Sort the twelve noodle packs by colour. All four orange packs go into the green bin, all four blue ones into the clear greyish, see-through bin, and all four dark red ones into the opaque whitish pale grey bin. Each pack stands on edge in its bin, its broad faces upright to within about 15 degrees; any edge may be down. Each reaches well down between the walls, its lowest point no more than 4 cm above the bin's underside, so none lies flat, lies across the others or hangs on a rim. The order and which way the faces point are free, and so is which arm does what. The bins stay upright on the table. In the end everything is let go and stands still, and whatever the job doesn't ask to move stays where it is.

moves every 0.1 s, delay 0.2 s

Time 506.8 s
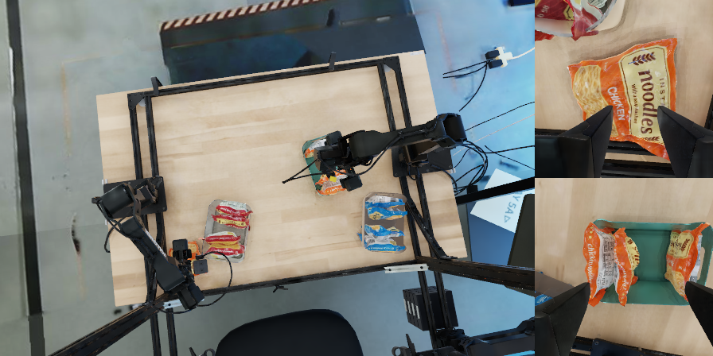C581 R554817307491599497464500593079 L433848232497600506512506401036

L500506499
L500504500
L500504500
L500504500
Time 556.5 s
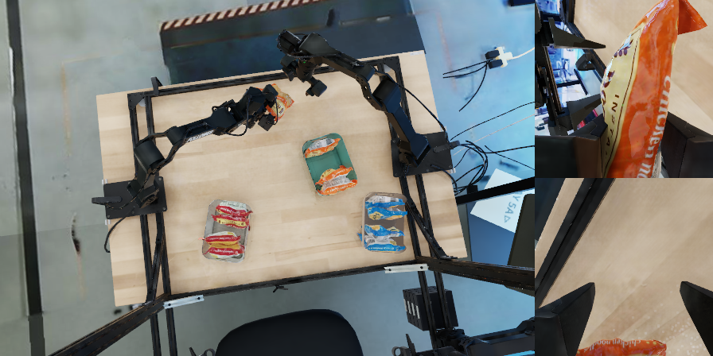C581 R527848384491598485571496430070 L505837369558566548450575458029

R502494500500500500509 L499492498
R502493501500500500506 L498491499
R502492501 L499491498
R502494501 L498493499
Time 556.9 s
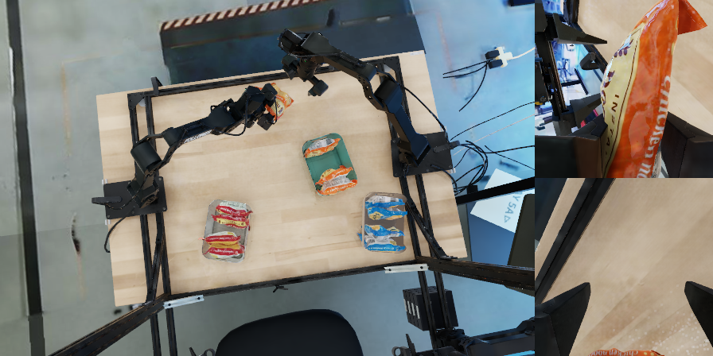C581 R528847384491598485571496430079 L505834368558566548450575458029

R502493501 L498494499
R501494501 L499494499
R501494501 L499495499
R502494501 L499495499
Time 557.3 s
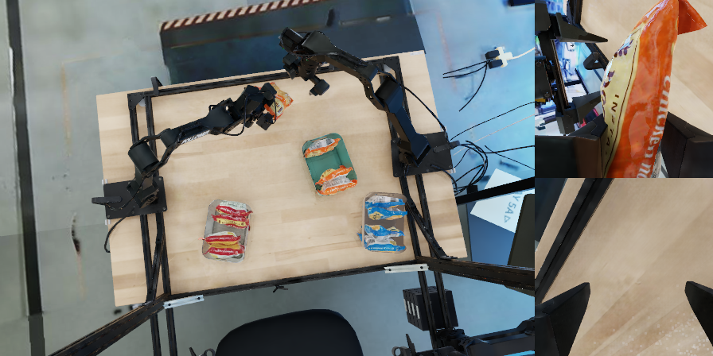C581 R529845384491598485571495430079 L504831367558566548449575458028

R502495501 L499495499
R502495501 L499495499
R501495501 L499494499
R501494501 L499494499
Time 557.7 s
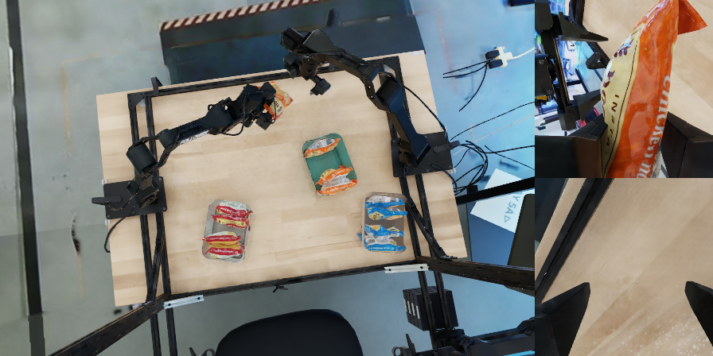C581 R530844384491598485571495430079 L504829367558566548450575458028

R501494501 L499495499
R501494501 L499494499
R501494501 L499495499
R502495501 L500495499
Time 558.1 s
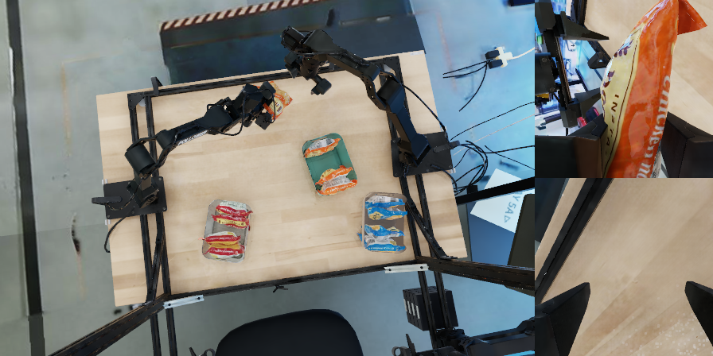C581 R530844384491598485571495430079 L503827367558566548450575458028

R501496501 L500498499
R500496501
R500496501
R500496501
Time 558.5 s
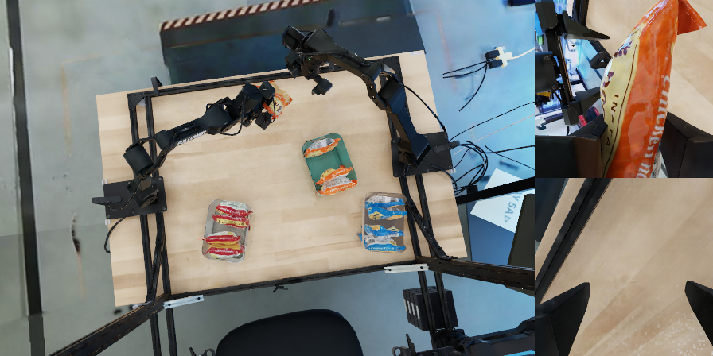C581 R531843384491598485571495430079 L503826367558566548449575458028

R500498501
R499497502
hold
hold
